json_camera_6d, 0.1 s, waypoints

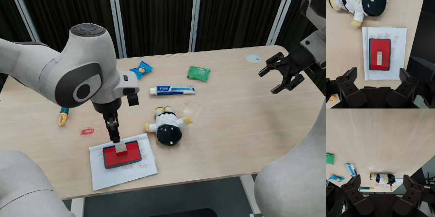R 370 -92 857, -68 58 44, 20 73 -65, 85. L -147 60 727, 1 67 74, 27 72 -65, 85. Camera 740, -1 -67 -74
{"right": {"position": [0.370, -0.092, 0.857], "rotation": [0.700, 0.358, 0.618, 0.204, 0.729, -0.653], "gripper": 0.085}, "left": {"position": [-0.147, 0.060, 0.727], "rotation": [0.964, -0.202, 0.173, 0.266, 0.716, -0.646], "gripper": 0.085}}

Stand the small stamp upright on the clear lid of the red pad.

{"done": true}
